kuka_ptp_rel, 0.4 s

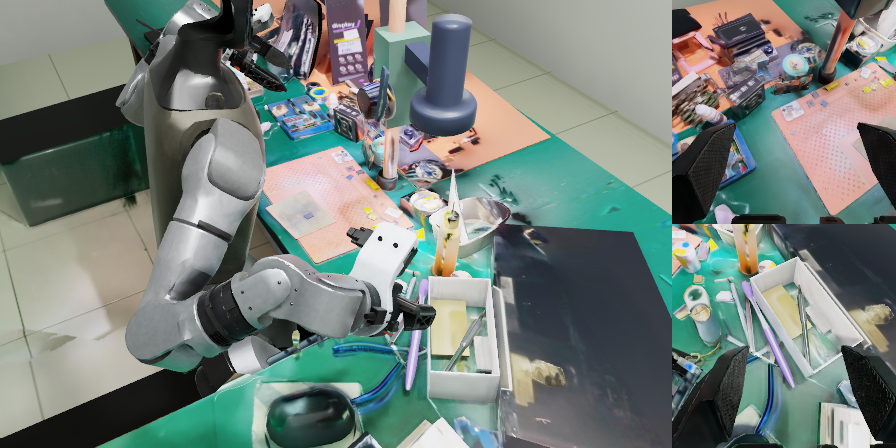R joints 31 -39 -61 -43 23 49 71, 163 -272 154, 68 35 -65, 53 -84 11, 62. L joints 20 39 71 -47 -19 71 -80, 168 275 174, 75 -33 -57, -38 -93 4, 82. Camera -66 -723 731, 23 71 -67, 95 -32 -2

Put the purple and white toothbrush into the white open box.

R: PTP_REL {A1 3.28, A2 -0.96, A3 6.81, A4 1.70, A5 -4.62, A6 -10.48, A7 -2.11}
R: GRIP(48.6)
